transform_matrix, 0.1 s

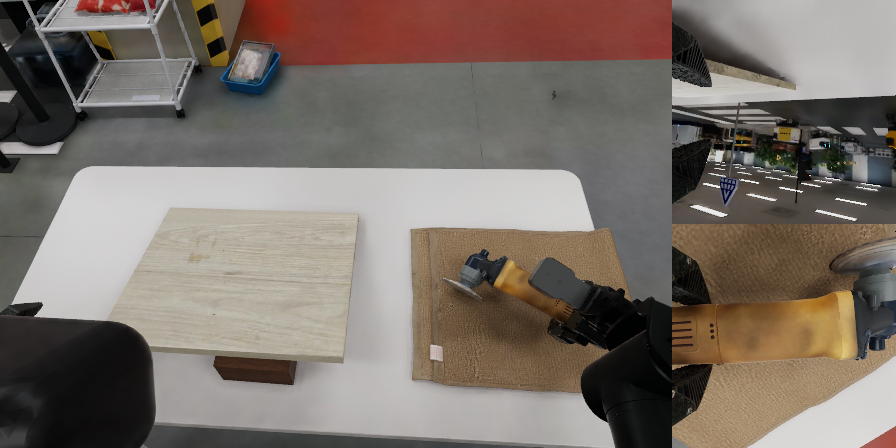R 452 -528 47, 52 2 -86, 73 -54 42, 48. L 350 347 155, 90 -38 -21, 22 -1 98, 50. Camera 17 -207 886, 59 10 -80, 7 -100 -7
right matrix: 0.455 0.725 0.517 0.452 0.839 -0.543 0.024 -0.528 0.298 0.423 -0.856 0.047; gripper: 0.048
left matrix: 0.373 0.222 0.901 0.350 0.925 -0.007 -0.381 0.347 -0.078 0.975 -0.208 0.155; gripper: 0.050

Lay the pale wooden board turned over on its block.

right matrix: 0.479 0.758 0.442 0.454 0.825 -0.561 0.068 -0.532 0.300 0.332 -0.895 0.039; gripper: 0.007
left matrix: 0.374 0.222 0.901 0.350 0.924 -0.008 -0.382 0.347 -0.078 0.975 -0.208 0.155
